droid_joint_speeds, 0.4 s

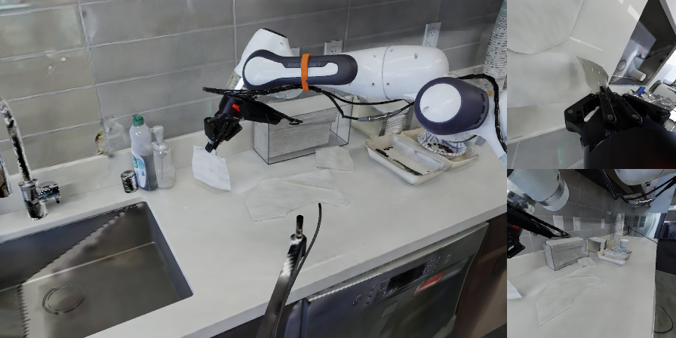R joints 12 56 38 -57 -6 123 5, 660 533 152, -1 50 -87, -48 76 44, 9. Camera -394 671 777, 81 -20 -55, -24 -97 0

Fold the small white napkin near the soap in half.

[-0.10, 0.06, -0.04, -0.03, 0.00, 0.05, -0.14, 1.00]
